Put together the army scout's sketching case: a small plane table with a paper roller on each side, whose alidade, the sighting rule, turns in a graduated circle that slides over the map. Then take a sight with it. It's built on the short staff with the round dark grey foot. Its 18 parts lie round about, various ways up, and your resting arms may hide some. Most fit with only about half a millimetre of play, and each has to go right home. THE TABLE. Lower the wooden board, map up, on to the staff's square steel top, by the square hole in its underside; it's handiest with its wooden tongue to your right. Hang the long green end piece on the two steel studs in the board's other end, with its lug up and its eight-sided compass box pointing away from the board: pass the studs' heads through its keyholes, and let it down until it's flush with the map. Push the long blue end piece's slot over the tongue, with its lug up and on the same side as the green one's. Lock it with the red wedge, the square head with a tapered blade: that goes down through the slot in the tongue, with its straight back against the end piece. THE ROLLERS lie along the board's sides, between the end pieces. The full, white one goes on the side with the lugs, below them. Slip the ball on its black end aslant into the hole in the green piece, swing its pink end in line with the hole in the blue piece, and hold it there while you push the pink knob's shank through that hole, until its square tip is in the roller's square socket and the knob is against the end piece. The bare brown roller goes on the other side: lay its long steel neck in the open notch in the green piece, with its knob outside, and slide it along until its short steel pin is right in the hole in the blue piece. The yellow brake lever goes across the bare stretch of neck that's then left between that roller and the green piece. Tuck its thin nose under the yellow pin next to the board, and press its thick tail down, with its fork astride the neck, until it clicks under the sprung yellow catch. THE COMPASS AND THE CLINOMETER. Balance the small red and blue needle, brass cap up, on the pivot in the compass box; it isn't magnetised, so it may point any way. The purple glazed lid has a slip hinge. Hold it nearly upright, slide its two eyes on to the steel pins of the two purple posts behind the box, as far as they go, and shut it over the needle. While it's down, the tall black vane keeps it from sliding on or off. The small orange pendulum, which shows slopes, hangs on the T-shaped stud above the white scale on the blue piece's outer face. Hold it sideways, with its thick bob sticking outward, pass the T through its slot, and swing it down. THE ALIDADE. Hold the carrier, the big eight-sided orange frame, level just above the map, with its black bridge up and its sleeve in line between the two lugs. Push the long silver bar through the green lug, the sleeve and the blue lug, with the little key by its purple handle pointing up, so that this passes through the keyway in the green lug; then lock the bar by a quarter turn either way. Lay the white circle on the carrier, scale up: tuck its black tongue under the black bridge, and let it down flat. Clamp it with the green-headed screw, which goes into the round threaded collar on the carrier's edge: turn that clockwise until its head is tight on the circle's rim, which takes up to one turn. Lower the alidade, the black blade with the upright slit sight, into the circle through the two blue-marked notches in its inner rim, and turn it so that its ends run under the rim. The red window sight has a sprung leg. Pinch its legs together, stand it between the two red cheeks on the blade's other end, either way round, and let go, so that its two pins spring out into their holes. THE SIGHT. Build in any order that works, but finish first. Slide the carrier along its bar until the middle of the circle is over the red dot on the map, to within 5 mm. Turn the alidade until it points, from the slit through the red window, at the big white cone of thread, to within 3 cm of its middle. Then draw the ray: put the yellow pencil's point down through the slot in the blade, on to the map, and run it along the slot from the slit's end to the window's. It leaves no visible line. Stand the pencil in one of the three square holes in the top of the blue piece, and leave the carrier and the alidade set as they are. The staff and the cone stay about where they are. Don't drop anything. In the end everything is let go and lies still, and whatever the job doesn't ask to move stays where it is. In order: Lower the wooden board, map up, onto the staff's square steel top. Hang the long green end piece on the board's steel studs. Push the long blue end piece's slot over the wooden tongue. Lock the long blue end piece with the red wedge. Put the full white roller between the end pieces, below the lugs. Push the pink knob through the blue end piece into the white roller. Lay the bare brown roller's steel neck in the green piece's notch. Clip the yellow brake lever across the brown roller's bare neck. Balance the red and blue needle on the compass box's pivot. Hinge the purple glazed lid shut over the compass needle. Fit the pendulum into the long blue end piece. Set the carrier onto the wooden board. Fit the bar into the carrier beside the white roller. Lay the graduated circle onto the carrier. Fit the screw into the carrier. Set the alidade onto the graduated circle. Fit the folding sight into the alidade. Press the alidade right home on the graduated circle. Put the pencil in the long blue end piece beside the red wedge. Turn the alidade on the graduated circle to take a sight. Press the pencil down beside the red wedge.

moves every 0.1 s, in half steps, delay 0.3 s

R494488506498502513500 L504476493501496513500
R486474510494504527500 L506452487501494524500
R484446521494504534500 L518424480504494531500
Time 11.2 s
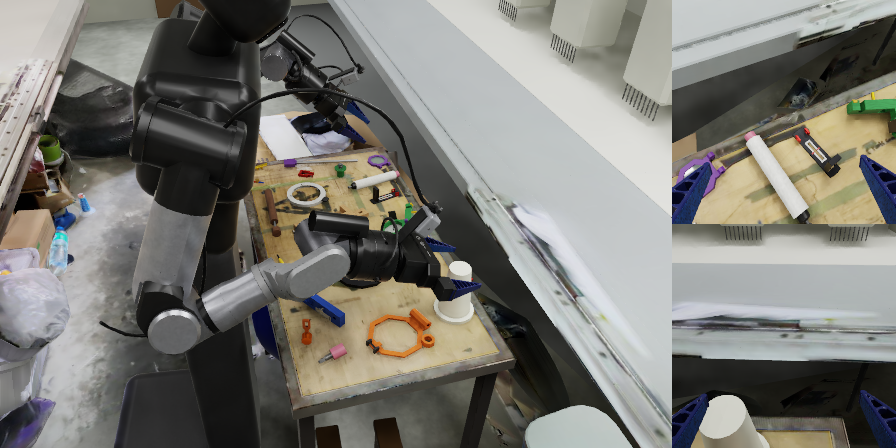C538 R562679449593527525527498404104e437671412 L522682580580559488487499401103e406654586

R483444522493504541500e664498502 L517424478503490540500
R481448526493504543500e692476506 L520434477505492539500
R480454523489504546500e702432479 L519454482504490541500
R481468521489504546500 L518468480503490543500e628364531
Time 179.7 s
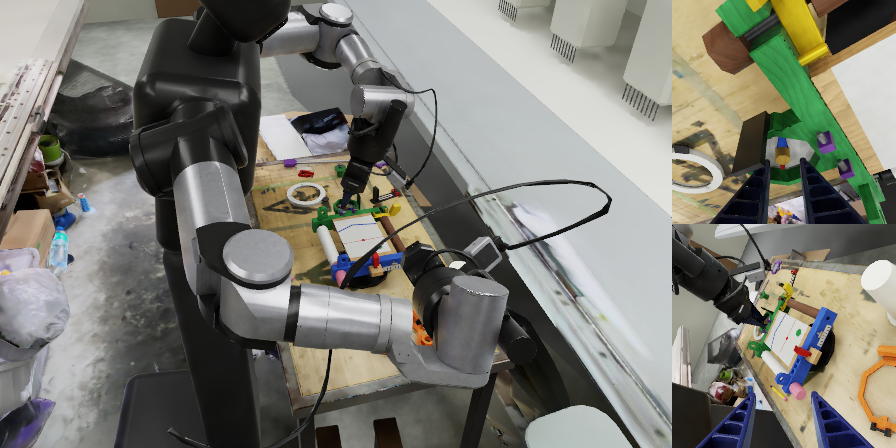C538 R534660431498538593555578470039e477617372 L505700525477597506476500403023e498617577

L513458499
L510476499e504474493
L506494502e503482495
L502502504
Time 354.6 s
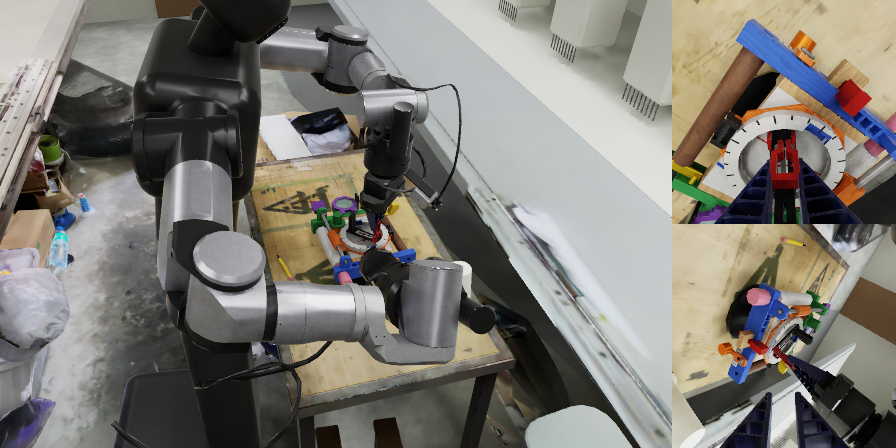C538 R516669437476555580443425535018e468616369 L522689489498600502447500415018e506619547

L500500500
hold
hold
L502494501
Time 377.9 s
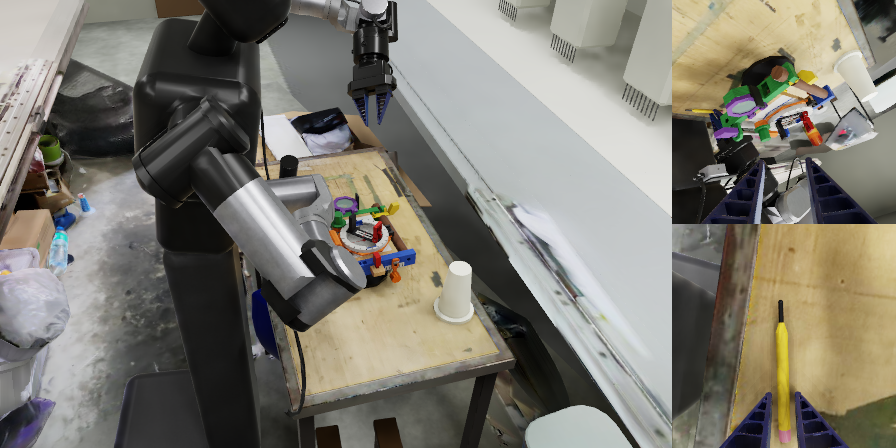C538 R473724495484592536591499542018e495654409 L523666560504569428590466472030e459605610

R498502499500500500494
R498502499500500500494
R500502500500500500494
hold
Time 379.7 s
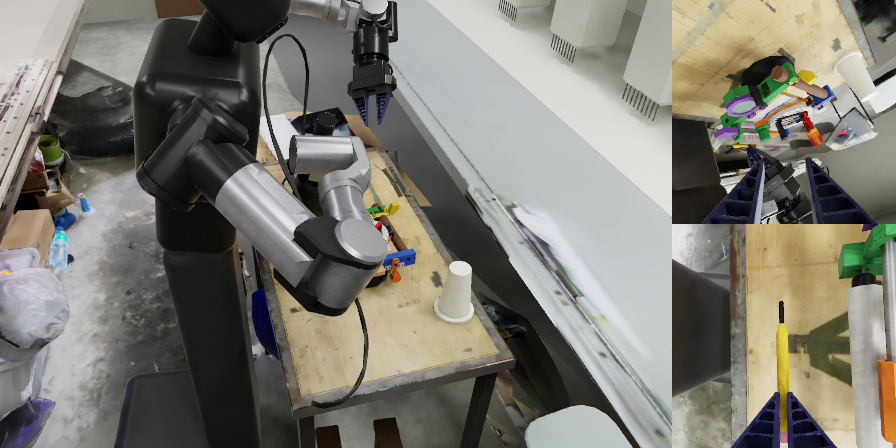C538 R484692485475590535597520516007e504633399 L523666560504569428590466472030e459605610

R531444511489554538494
R529454510488554537494
R529462510488554537494
R528468509489554538494
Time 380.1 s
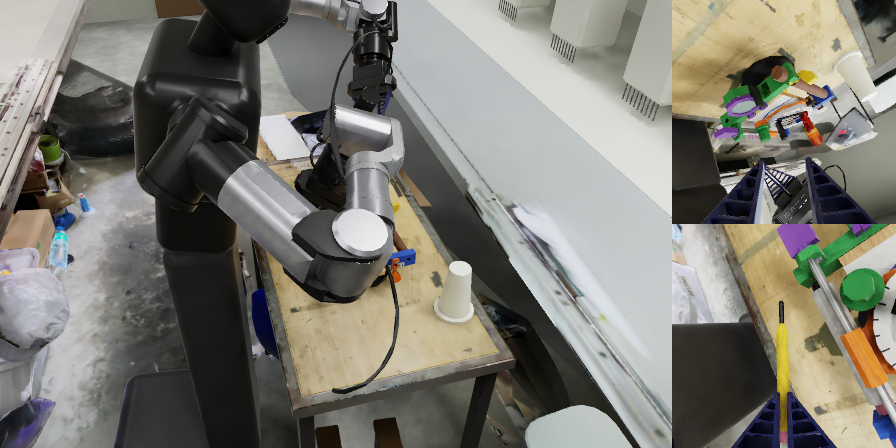C538 R488679487466585540587544480007e506629400 L523666560504569428590466472030e459605610

R528470509489554538494
R524472506488554540494
R525474509490554541494
R525478509492552542494e485514486
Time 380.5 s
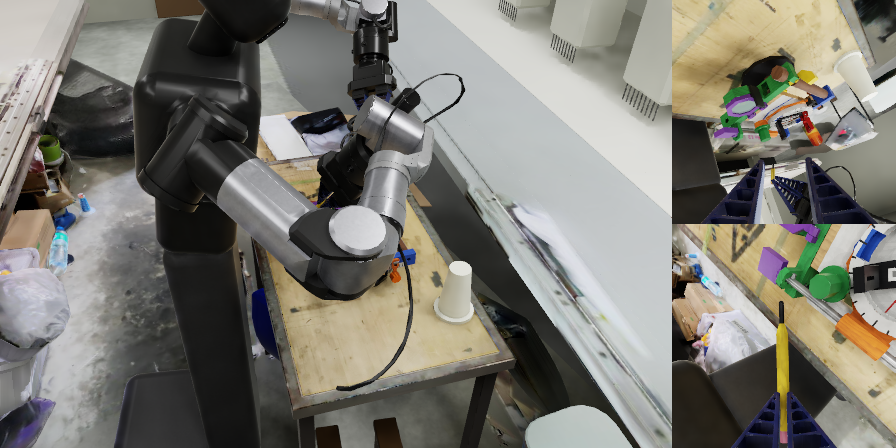C538 R493672488459578547556562445007e505627398 L523666560504569428590466472030e459605610

R524480506490550544494e483514486
R523480508492550545494
R525482509492550542494
R524486506493550543494
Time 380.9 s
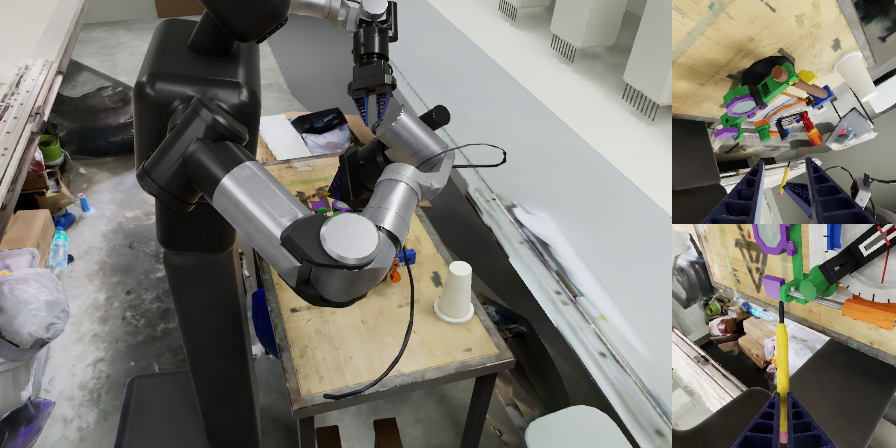C538 R498666490457569558508567426007e503628395 L523666560504569428590466472030e459605610

R524488506495548544494
R523498505494548546494
R522504507495548547494
R522516507498544547494
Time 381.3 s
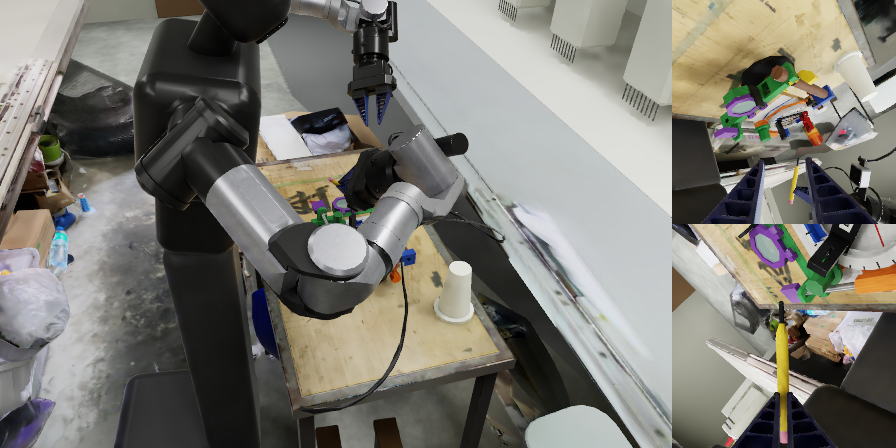C538 R503663492459559570459557429007e498629390 L523666560504569428590466472030e459605610

R520522506498544547494
R520530506499544549494
R517534506502542549494e458536487
R516540505503534540494e463538495
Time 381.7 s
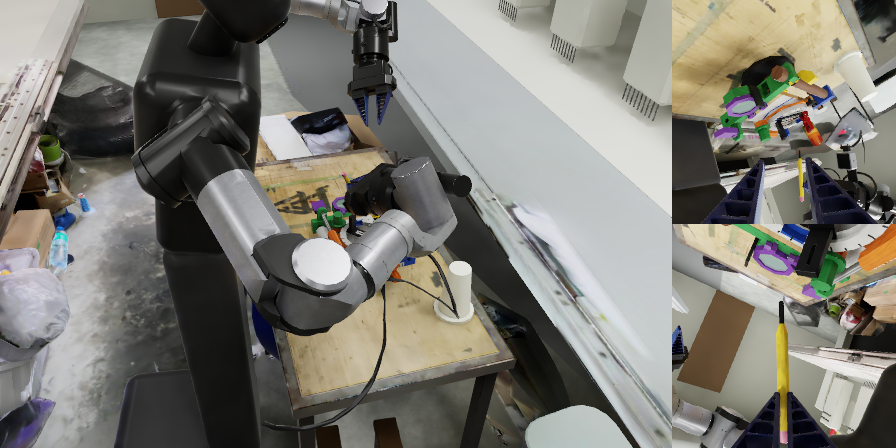C538 R509665494469546583417530453007e491632385 L523666560504569428590466472030e459605610

R514540504502528530494
R508540503501516517494
R500540500501504506494
R500522500
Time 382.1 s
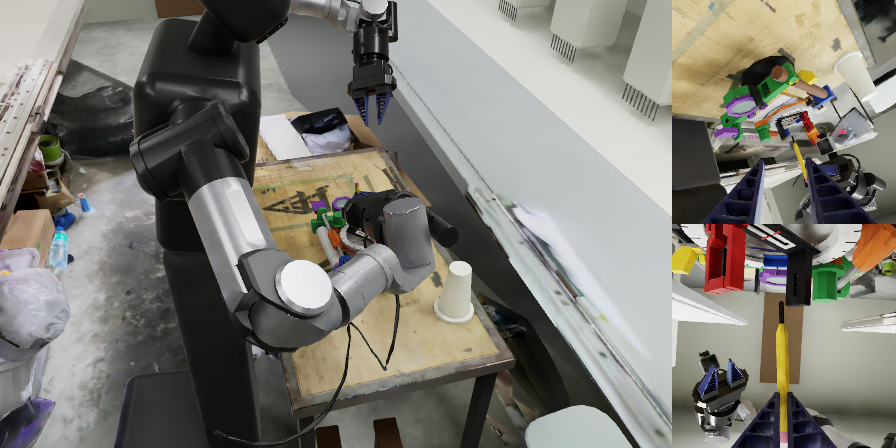C538 R513672496480538590403504477007e484638383 L523666560504569428590466472030e459605610

R498508499
hold
hold
R500500500502498501494
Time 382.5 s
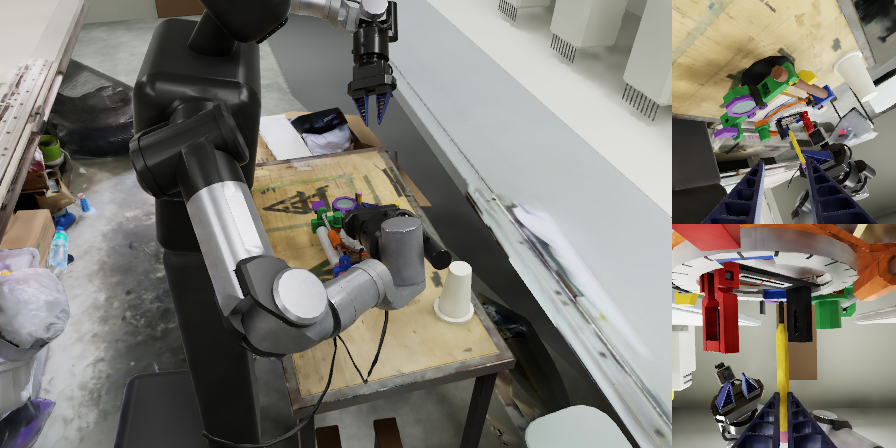C538 R513677496481537591402502479007e482641384 L523666560504569428590466472030e459605610

R498500499504498501494
R500504500
R500510500
R500510500
R500510500
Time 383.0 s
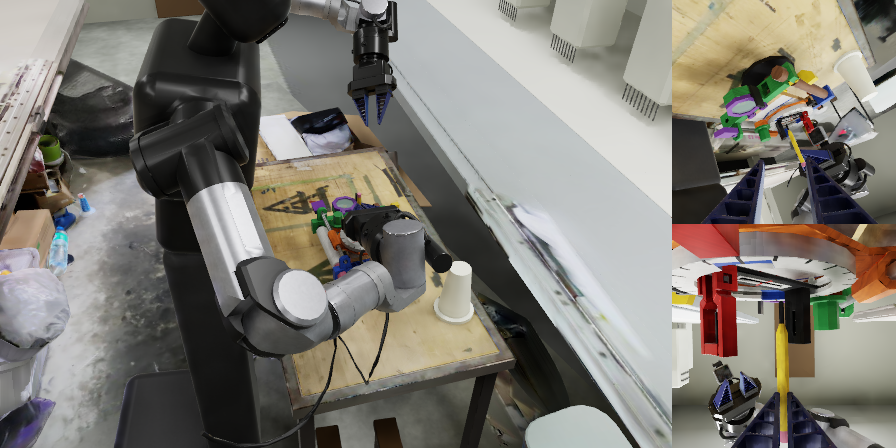C538 R512678496480535591402502478007e482642385 L523666560504569428590466472030e459605610

R500508500
R499504502
hold
hold
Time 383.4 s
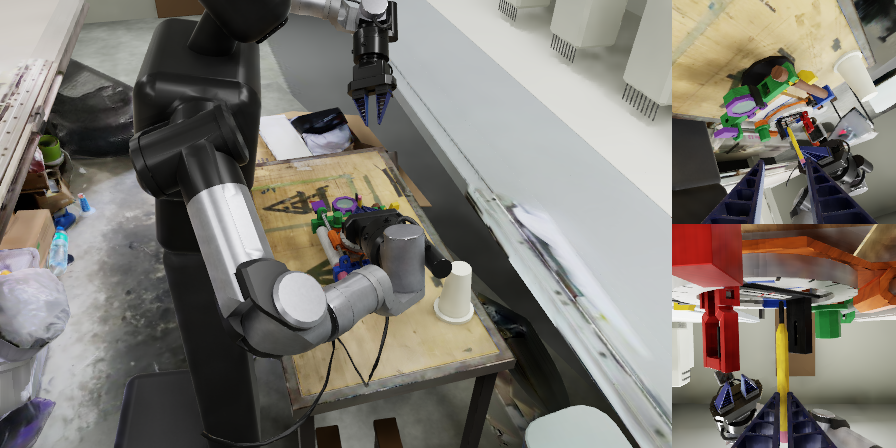C538 R513680496480535592402502478007e482643385 L523666560504569428590466472030e459605610

hold
R498502499
R498504499
R500506500
R501506498
R500500500
hold
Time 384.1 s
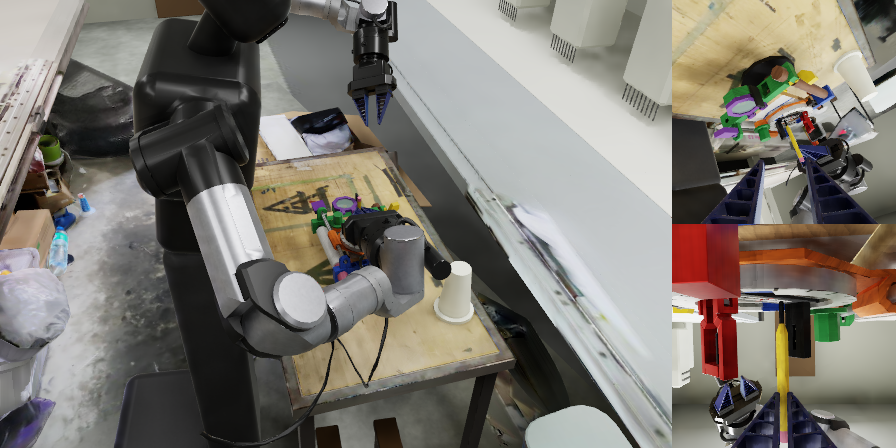C538 R513680496480535592402502478007e482643385 L523666560504569428590466472030e459605610

hold
hold
hold
R500498500
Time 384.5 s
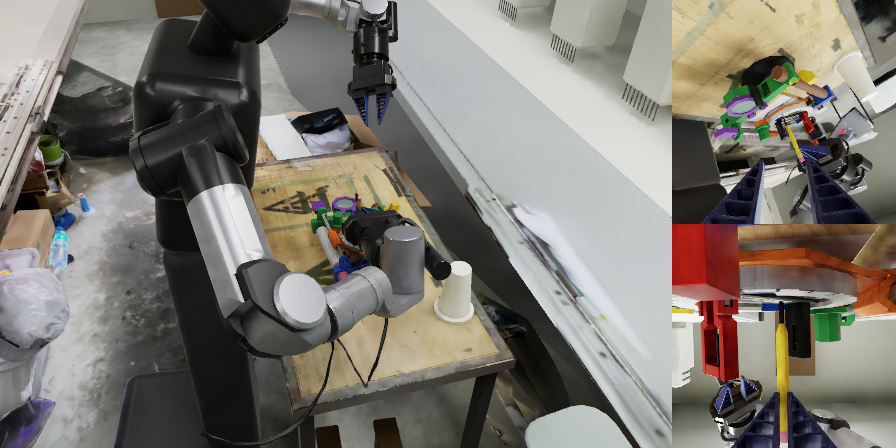C538 R513680496480535592402502478007e482643385 L523666560504569428590466472030e459605610

R500494500
R500494500
R500496500
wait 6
R502500501501502498494
R503502499499504497494
hold
hold
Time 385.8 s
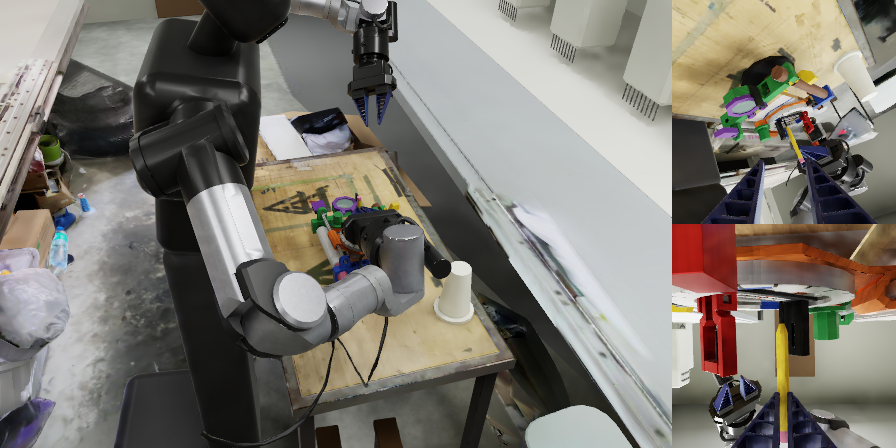C538 R513680496480535592402502478007e482643385 L523666560504569428590466472030e459605610

hold
hold
R499504502
R499506502
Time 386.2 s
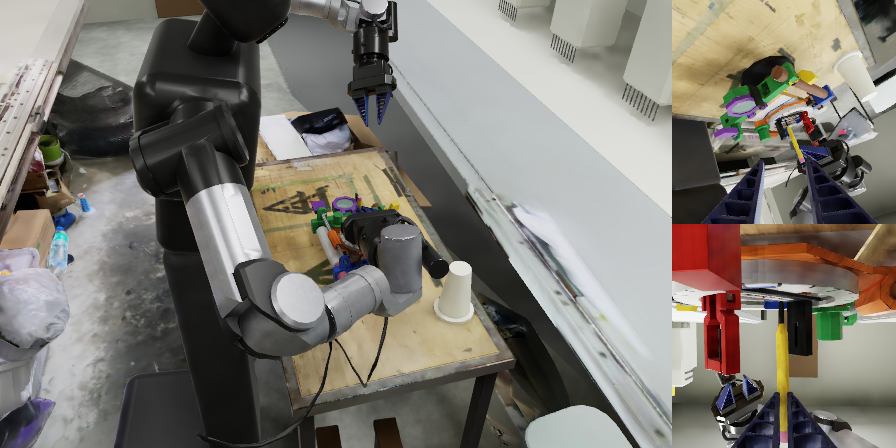C538 R513680496482536592402503480007e481643385 L523666560504569428590466472030e459605610

R497506501
R497508501
R500500500
R500500500
hold
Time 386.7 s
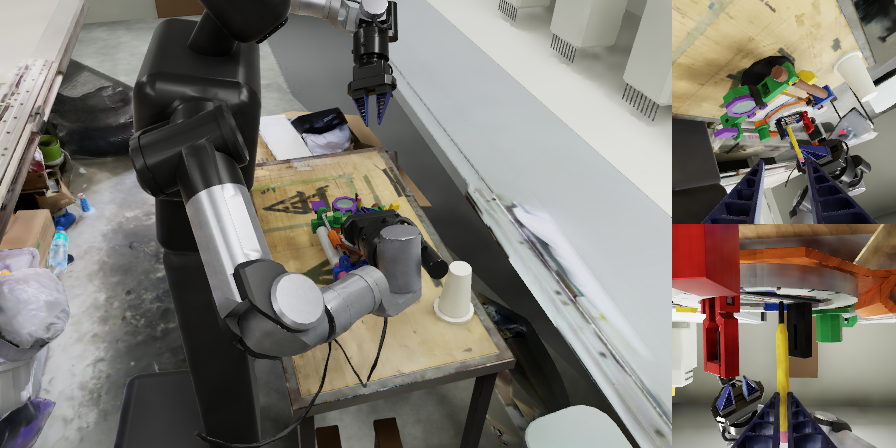C538 R513680496482536592402503480007e481643385 L523666560504569428590466472030e459605610

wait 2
R499496502
R500492500
R500494500
hold
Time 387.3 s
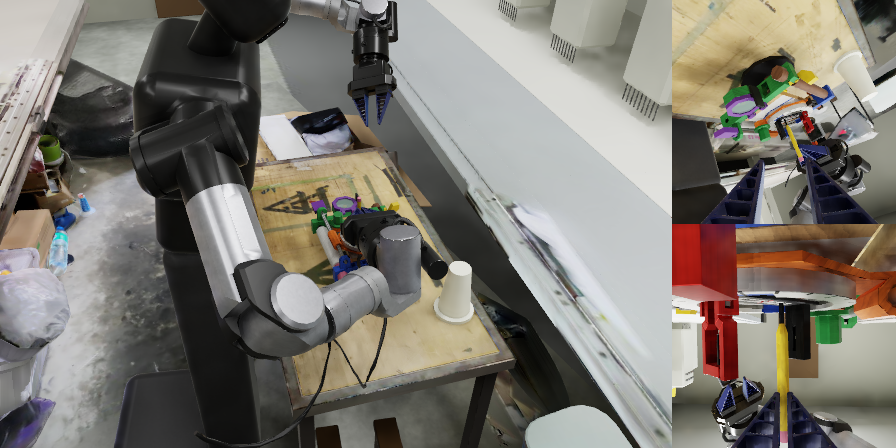C538 R512680496482536592402503480007e481643385 L523666560504569428590466472030e459605610

hold
hold
hold
R500500500503502499494
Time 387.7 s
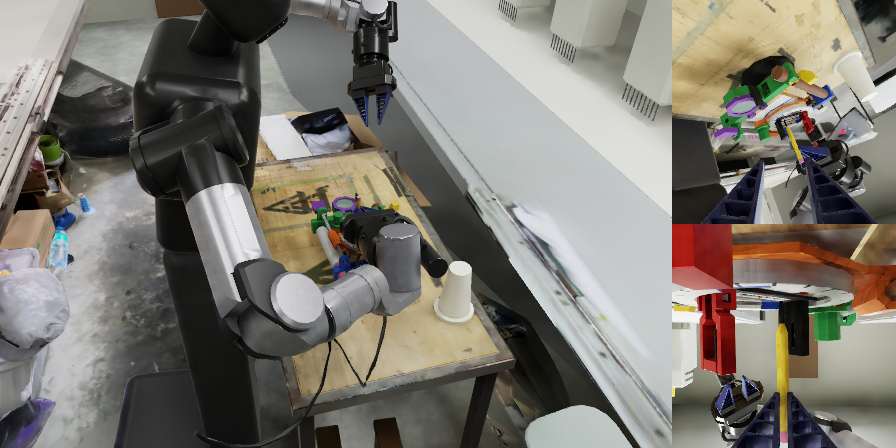C538 R512680496482536592402503480007e481643384 L523666560504569428590466472030e459605610

hold
R497504501
hold
hold
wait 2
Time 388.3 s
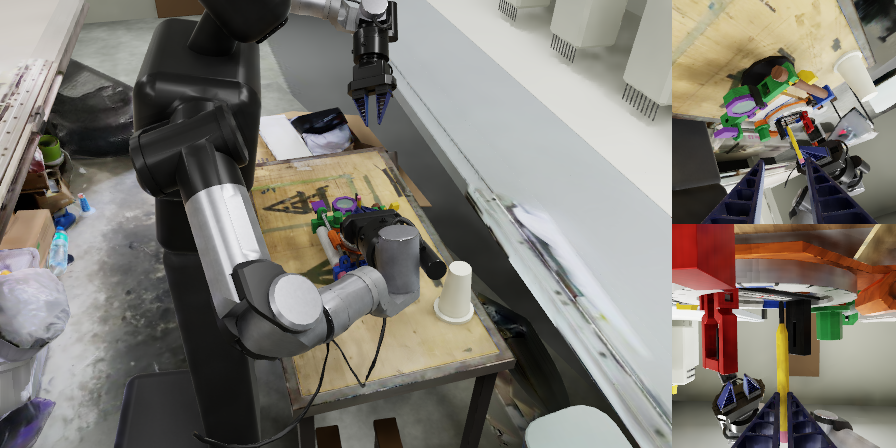C538 R512680496483535592402503481007e480643384 L523666560504569428590466472030e459605610

hold
R499504497
R501506498
R501506498
R501506498
R500500500
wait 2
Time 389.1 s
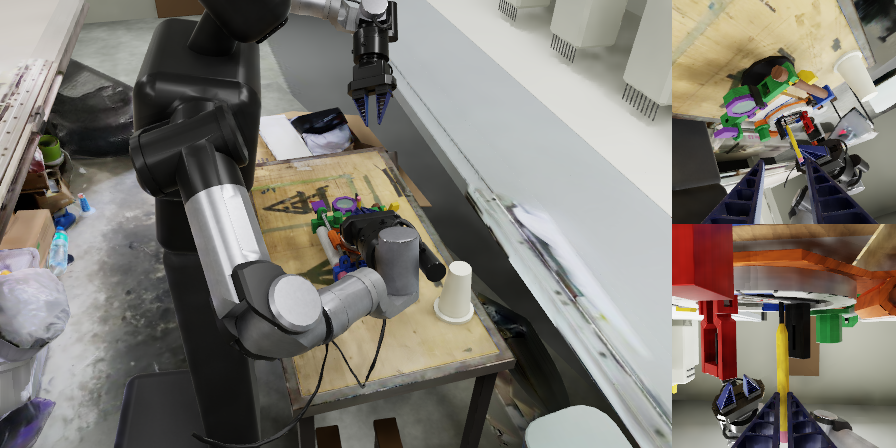C538 R513680496483535592402504480007e480643384 L523666560504569428590466472030e459605610

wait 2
R500498500
R500494500
R500496500
hold
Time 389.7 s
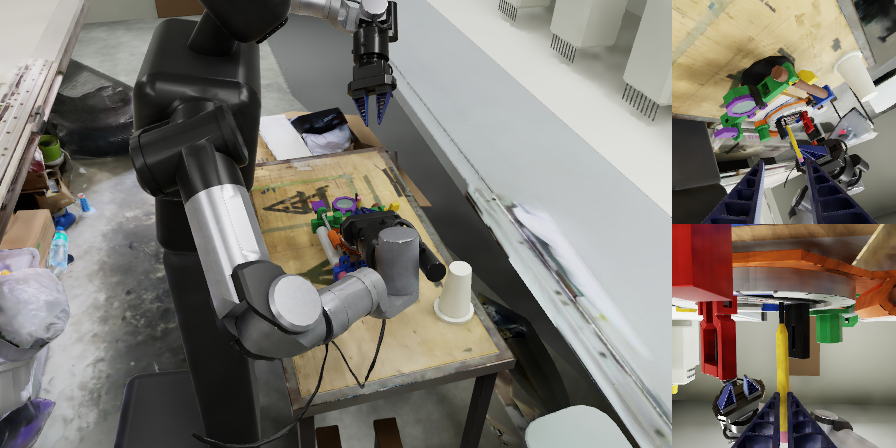C538 R512680496483535592402503481007e480643384 L523666560504569428590466472030e459605610

hold
hold
R503500499
R504502501
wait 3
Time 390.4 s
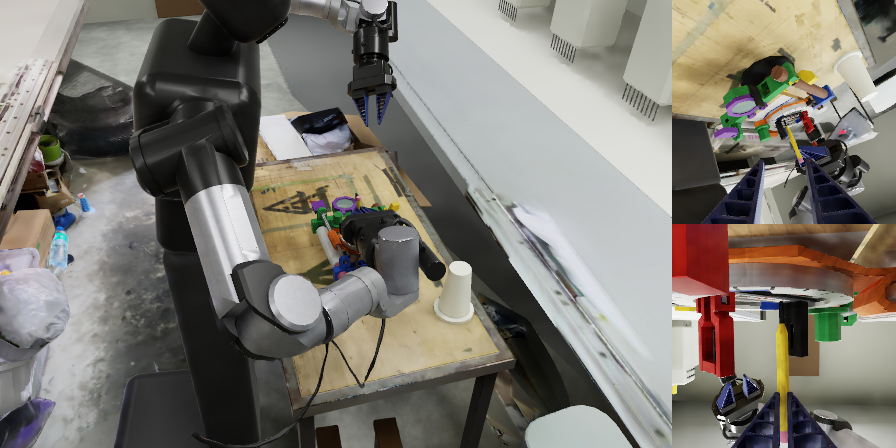C538 R513680496483535592402503481007e480643384 L523666560504569428590466472030e459605610

hold
R500502500
R499504502
R499506502
R500508500
R500500500
R500500500
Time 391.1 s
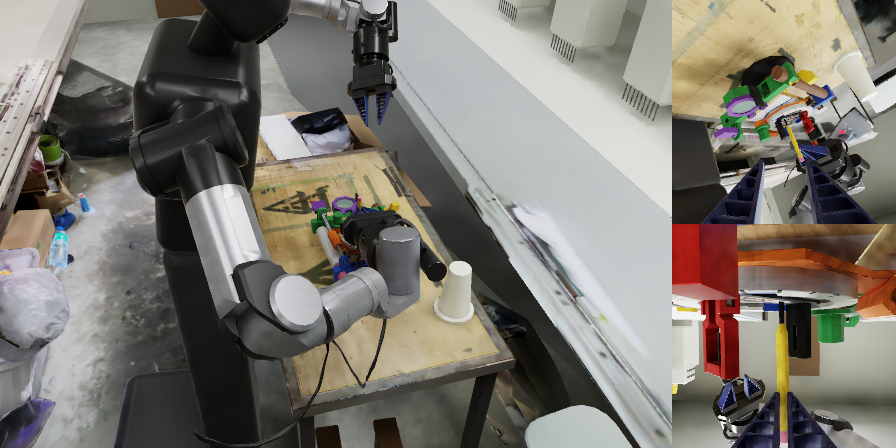C538 R513680496483534592402503480007e480644385 L523666560504569428590466472030e459605610

hold
hold
hold
hold
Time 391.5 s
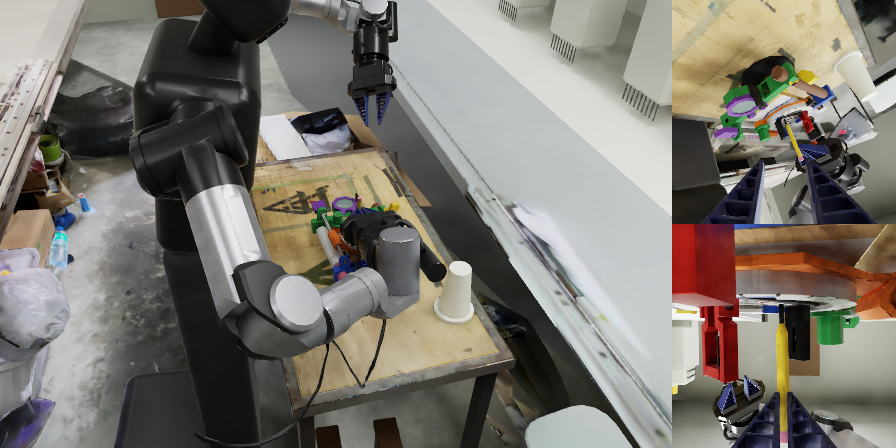C538 R513681496483535592402503480007e480644385 L523666560504569428590466472030e459605610

R500500500503502499494
R500502500
R500504500
R501506498
R501510498
R500510500
R500510500
